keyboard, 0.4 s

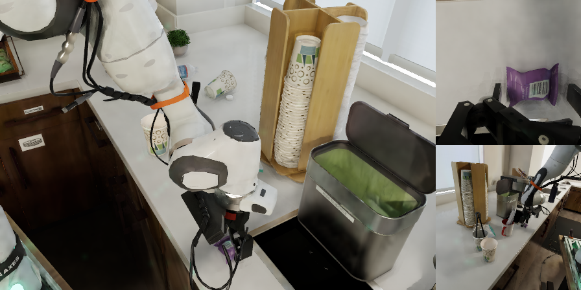R 41 737 567, -2 100 0, -44 -1 90, 78. Camera 749, 1 61 80, 100 -1 0

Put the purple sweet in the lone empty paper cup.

> x3
